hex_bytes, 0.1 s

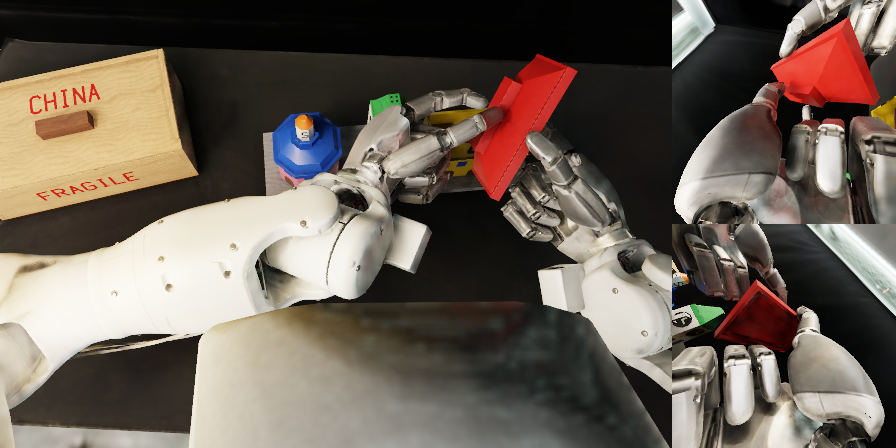R 182 514 252, -83 -38 41, 1 -74 -67, 84, tips -67 -42 201, -68 -143 201, -28 -75 100, -8 -78 93, 10 -86 82. L 152 500 272, 96 -19 21, 0 74 67, 43, tips -51 70 197, -49 123 198, -26 77 97, -6 79 93, 13 86 84. Camera 783, 0 96 30, 100 0 0

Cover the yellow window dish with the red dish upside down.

8008008008008008009148008008008008008008008008008008008008008008007FB7FF80E800800800894800800800800800800800800800800800800800800800
